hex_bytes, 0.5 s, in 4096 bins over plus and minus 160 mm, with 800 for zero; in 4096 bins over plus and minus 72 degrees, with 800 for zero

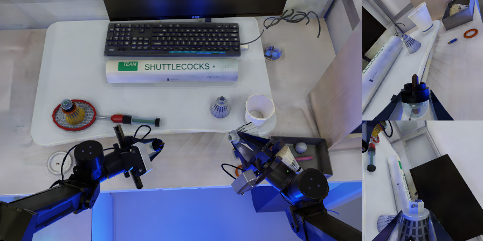R 131 707 290, -73 -8 68, 30 -93 21, 32. L -75 803 311, 83 25 51, 32 53 -79, 33. Camera 909, 0 90 43, 100 1 0

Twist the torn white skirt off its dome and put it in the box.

3698AB3D7880467C31FFF7C97F683885E82095FFFF
